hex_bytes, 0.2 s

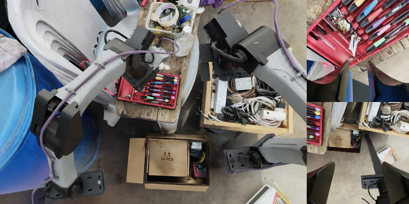R 164 680 284, -1 94 35, 100 -2 7, 84. L -98 805 303, 19 98 9, 65 -5 -76, 32. Camera 881, -5 96 28, 100 6 0

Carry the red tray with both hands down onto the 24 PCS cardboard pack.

7566F48AD7D87C883322C7F07A57F08467C26E49EA
